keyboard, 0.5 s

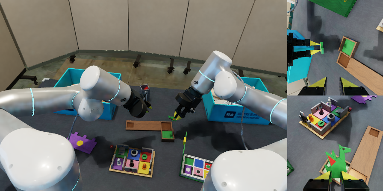R 203 767 702, -46 86 -23, -48 -3 87, 15. L 50 689 687, 63 72 29, -67 70 -26, 20. Camera 911, 2 66 75, 100 -4 0

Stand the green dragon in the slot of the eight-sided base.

R> a82 r32 w28 i1 q8 j11 x7 L> r9 w14 q1 l4
